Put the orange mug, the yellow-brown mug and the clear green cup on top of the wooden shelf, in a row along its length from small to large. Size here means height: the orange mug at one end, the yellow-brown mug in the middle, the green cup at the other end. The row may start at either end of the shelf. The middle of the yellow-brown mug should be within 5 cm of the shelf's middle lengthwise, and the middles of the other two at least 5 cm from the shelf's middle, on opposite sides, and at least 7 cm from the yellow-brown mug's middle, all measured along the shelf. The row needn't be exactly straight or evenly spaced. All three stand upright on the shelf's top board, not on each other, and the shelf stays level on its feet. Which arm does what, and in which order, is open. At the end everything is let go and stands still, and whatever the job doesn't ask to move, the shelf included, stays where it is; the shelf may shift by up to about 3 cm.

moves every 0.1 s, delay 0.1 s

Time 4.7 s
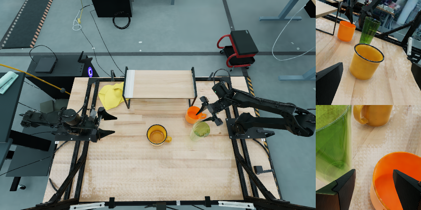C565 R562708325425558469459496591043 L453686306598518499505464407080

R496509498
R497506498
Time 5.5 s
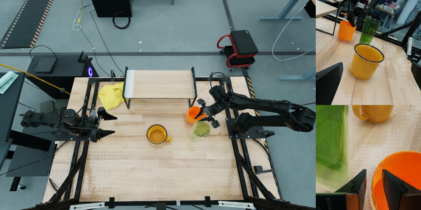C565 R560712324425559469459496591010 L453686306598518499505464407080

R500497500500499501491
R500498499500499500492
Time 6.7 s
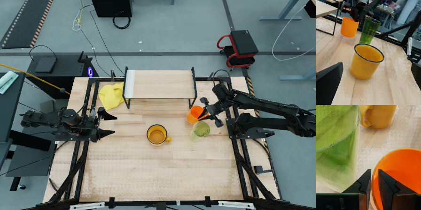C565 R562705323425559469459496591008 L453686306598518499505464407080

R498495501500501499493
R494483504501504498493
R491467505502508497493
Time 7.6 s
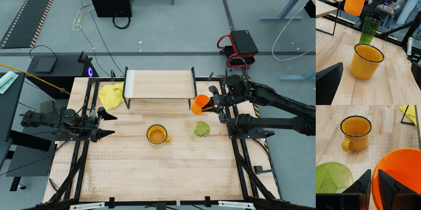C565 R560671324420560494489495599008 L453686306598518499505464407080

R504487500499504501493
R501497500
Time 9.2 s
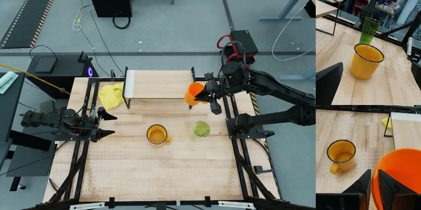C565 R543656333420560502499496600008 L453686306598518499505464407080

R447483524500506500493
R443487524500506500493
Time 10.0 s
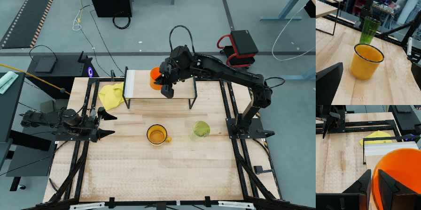C565 R496655352422561515516495599008 L453686306598518499505464407080

R451522516500505500493
R456522514500505501493
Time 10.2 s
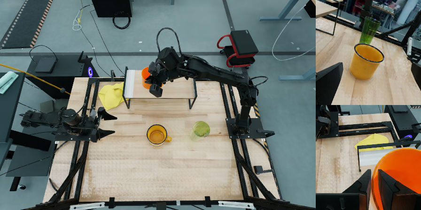C565 R486660356423561518520495598008 L453686306598518499505464407080

R463522513500504501493
R470520510500504501493
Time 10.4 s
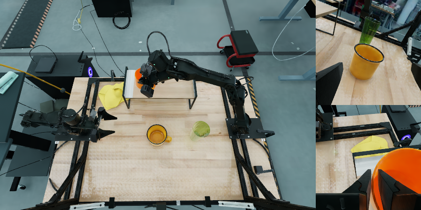C565 R478665358423561521523495597008 L453686306598518499505464407080

R476518507500503500493
R483514505
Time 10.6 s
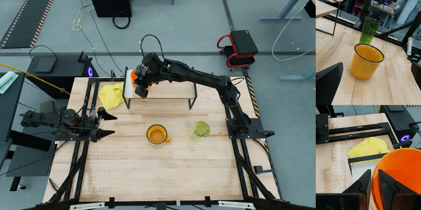C565 R473669360424561523525495597008 L453686306598518499505464407080

R490508504
R496503502
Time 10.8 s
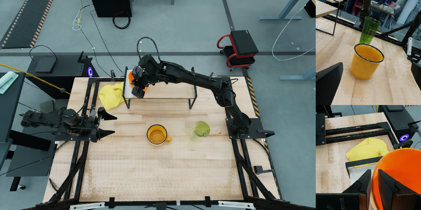C565 R471671360424561523525495597008 L453686306598518499505464407080

hold
hold
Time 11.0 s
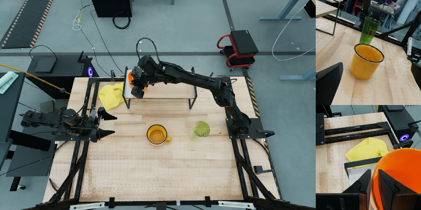C565 R471671361424561523525495597008 L453686306598518499505464407080

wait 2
R500501500
R500504500
R500504500
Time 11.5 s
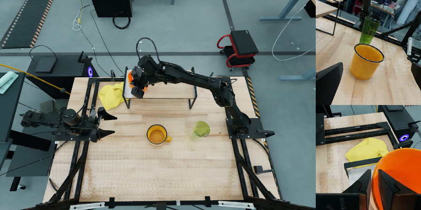C565 R471671361424561523525495597008 L453686306598518499505464407080

R500505500
R500504500
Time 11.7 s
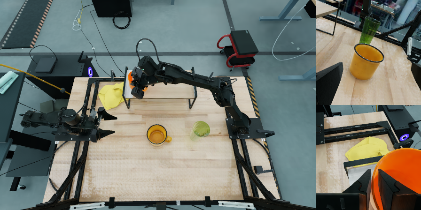C565 R471673361424561523525495597008 L453686306598518499505464407080

R500504499
R500506500
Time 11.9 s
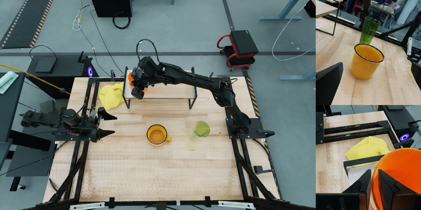C565 R471673361424561523525495597008 L453686306598518499505464407080

R501504501
R501504500
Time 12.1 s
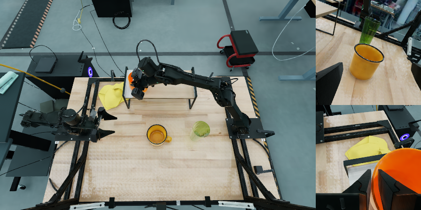C565 R471674361424561523525495597008 L453686306598518499505464407080

R501504500
R500502501500501500535
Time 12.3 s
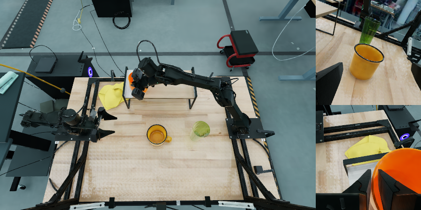C565 R471674361424561523525495597008 L453686306598518499505464407080

R500501500500501500535
R500501500500500500527
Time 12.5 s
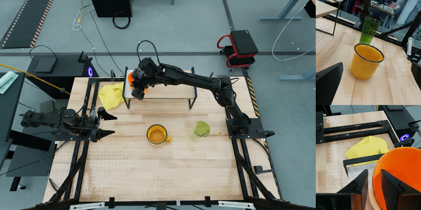C565 R471674360424560524526495596034 L453686306598518499505464407080

R500502500500500500508
hold
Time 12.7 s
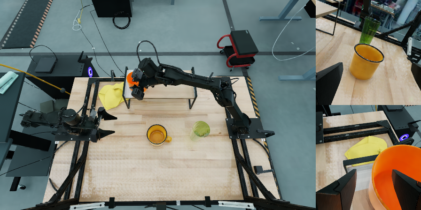C565 R471674361424560524526495596041 L453686306598518499505464407080

hold
hold
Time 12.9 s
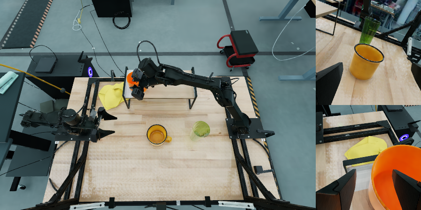C565 R471674361424560524526495596041 L453686306598518499505464407080

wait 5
R508481496501500502500
R525448488502500507500
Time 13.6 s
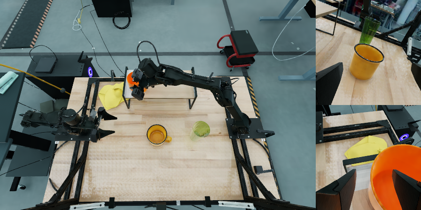C565 R471674360424560524526495596041 L453686306598518499505464407080

R531438485502500509500
R519464492501500506500
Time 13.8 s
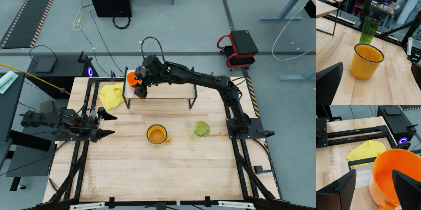C565 R478658357419554525526495596041 L453686306598518499505464407080

R504492498
R499504500
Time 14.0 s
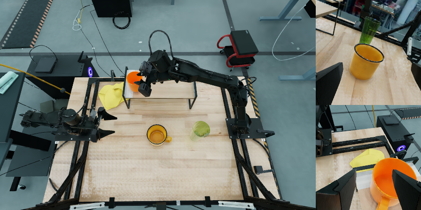C565 R479657356419553525526495596041 L453686306598518499505464407080

hold
hold
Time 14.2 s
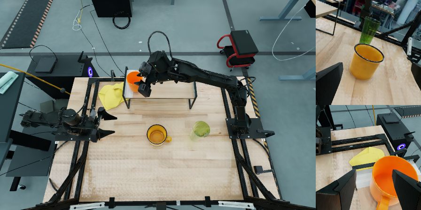C565 R479657357419553525526495596041 L453686306598518499505464407080

hold
R502511491500496496500
R507542468500485486500
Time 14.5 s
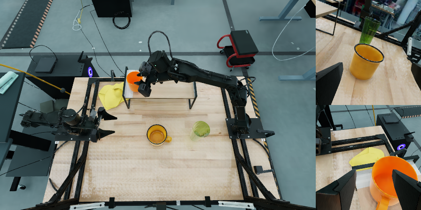C565 R479658356419554524526495597041 L453686306598518499505464407080

R520576441499472475500
R537594422496463469500
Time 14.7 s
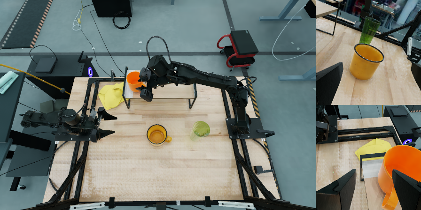C565 R483672345426567510507493600041 L453686306598518499505464407080

R552591419493462469500
R554570430492467474500
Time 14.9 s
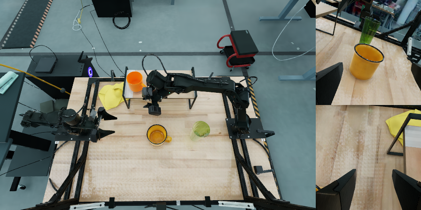C565 R493691328443581488479500598041 L453686306598518499505464407080

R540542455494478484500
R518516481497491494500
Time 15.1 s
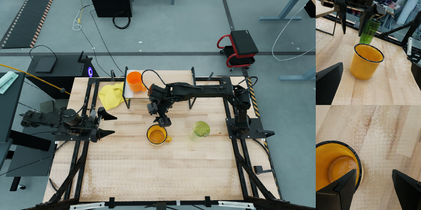C565 R503700317458587474462509592041 L453686306598518499505464407080

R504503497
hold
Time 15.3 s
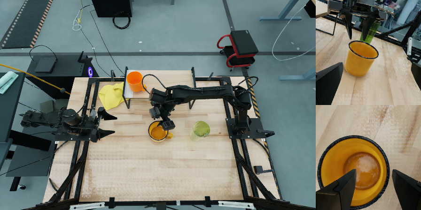C565 R504701317458587473461509592041 L453686306598518499505464407080

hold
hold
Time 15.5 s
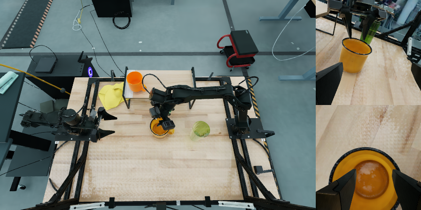C565 R504701317458587474461509592041 L453686306598518499505464407080

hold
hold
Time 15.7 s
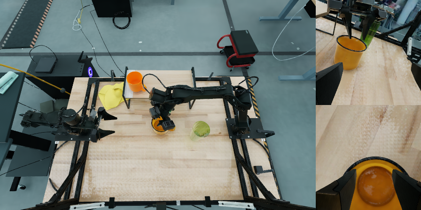C565 R504701317458587473461509592041 L453686306598518499505464407080

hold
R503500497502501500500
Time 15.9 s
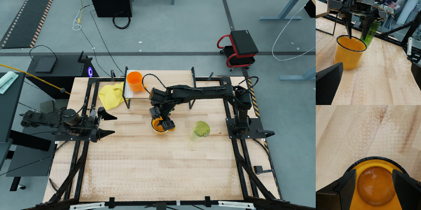C565 R504701317458587473461509592041 L453686306598518499505464407080

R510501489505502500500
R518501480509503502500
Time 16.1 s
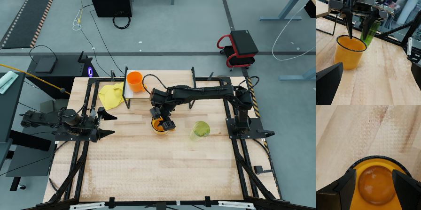C565 R505701315458588476462507592041 L453686306598518499505464407080

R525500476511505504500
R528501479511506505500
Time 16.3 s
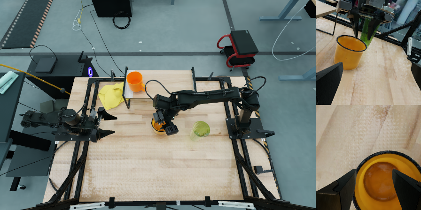C565 R510701310455588485464498593041 L453686306598518499505464407080

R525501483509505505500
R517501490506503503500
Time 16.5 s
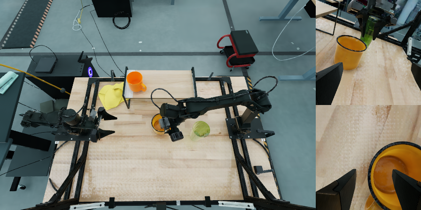C565 R516701306452587492468491594041 L453686306598518499505464407080

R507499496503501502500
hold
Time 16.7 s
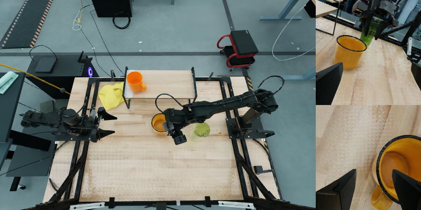C565 R518701305451587495469488594041 L453686306598518499505464407080

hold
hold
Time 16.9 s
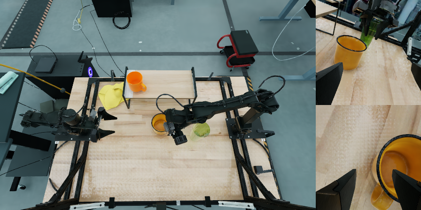C565 R518701305450587495469488594041 L453686306598518499505464407080

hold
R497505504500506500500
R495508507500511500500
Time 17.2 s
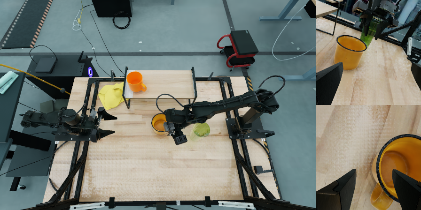C565 R517701306450586496470488595041 L453686306598518499505464407080

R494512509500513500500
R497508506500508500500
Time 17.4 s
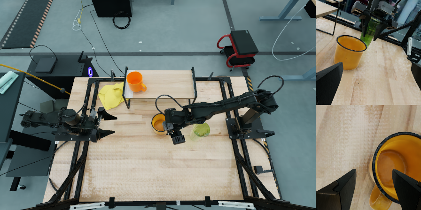C565 R516703308450586501481487597041 L453686306598518499505464407080

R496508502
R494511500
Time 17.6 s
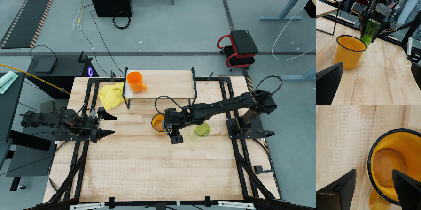C565 R515704308450586503483487598041 L453686306598518499505464407080

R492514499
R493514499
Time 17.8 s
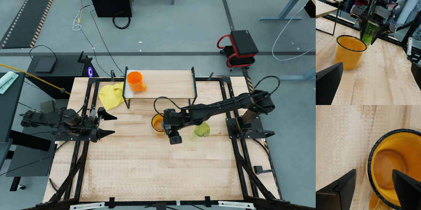C565 R514707308450586503483487598041 L453686306598518499505464407080

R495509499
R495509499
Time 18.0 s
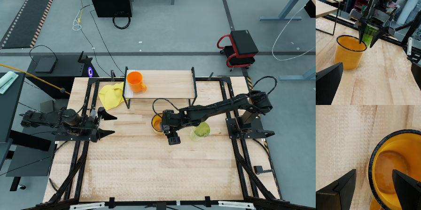C565 R513709308450586503483487598041 L453686306598518499505464407080

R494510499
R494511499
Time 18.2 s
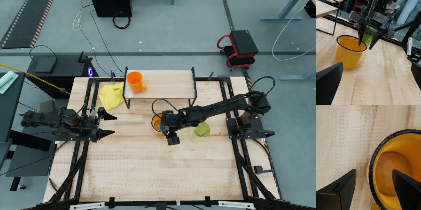C565 R512711308450586503483487598041 L453686306598518499505464407080

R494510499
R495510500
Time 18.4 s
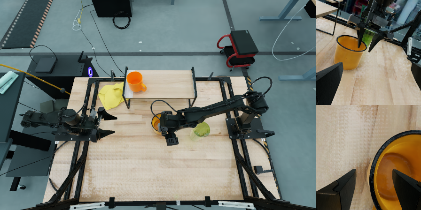C565 R511713308450586503483487598041 L453686306598518499505464407080

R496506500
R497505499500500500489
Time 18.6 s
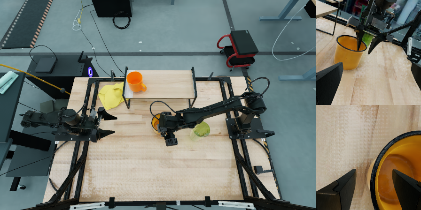C565 R510715308450586503483487598041 L453686306598518499505464407080

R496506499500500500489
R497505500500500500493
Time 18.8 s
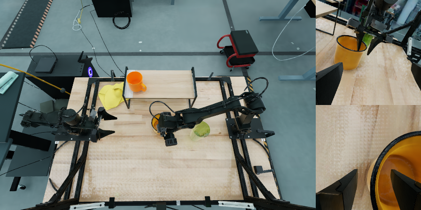C565 R509716308450587503483487598032 L453686306598518499505464407080

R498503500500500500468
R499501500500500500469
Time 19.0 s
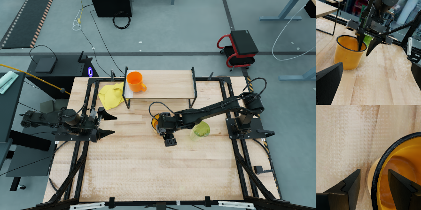C565 R509716308450587503483487598018 L453686306598518499505464407080

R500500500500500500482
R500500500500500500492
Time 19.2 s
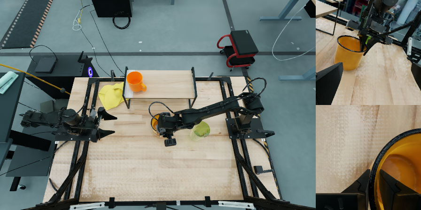C565 R509716308450587503483487598009 L453686306598518499505464407080

R500500500500500500492
R500500500500500500492
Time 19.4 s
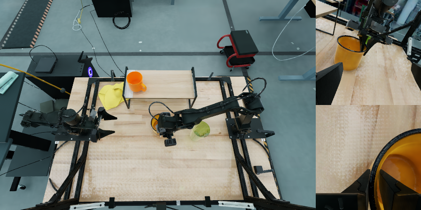C565 R509716308450587503483487598009 L453686306598518499505464407080

R500494500
R500488500
R499484500
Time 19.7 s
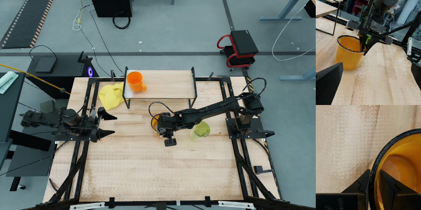C565 R510716308452587502482488598009 L453686306598518499505464407080

R499482500
R499487500
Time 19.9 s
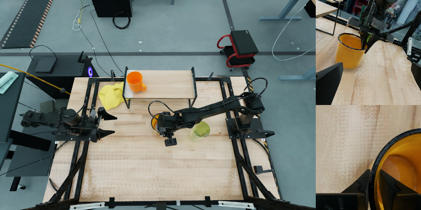C565 R509712307451587502482488598009 L453686306598518499505464407080

R499493501
R498496501
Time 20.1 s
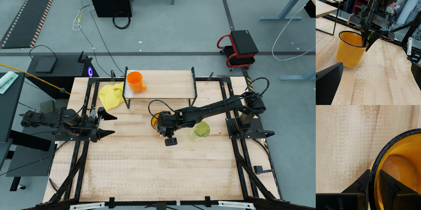C565 R509711307451587502482488598009 L453686306598518499505464407080

R498497500
R499497500
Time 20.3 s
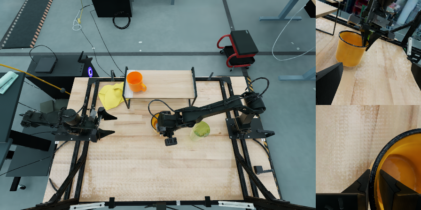C565 R509711308451587502483488598009 L453686306598518499505464407080

R499497500
hold
R499498500
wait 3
R498496501
R495488504
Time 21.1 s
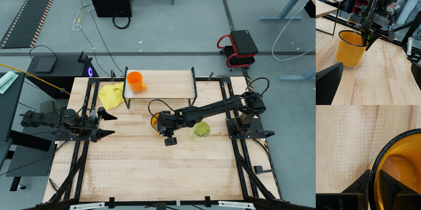C565 R509710308451587502483488598009 L453686306598518499505464407080

R490477507500502500492
R488467511
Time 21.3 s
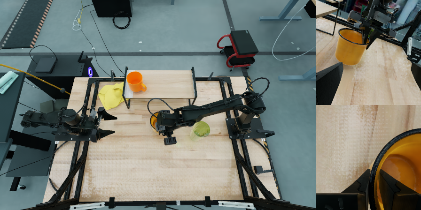C565 R507706309450587502483488598009 L453686306598518499505464407080

R489460515500503499492
R492456517500503499492
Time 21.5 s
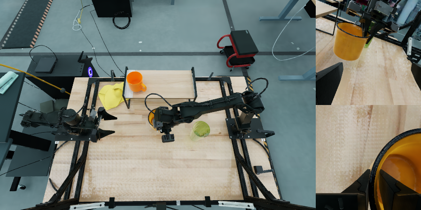C565 R504698312451587504485488598009 L453686306598518499505464407080

R495453517500503500492
R499454518500503500492
